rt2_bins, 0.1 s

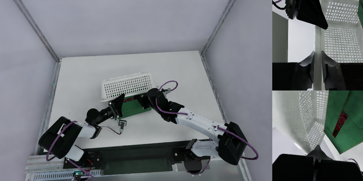R 298 -16 188, 72 42 -55, -56 -12 -82, 0. L 289 57 209, 42 -90 14, 44 7 -89, 19. Camera -85 13 959, 48 -3 -88, -6 -100 0

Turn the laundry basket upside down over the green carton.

0 128 128 128 128 128 128 255 128 128 128 128 128 127 210
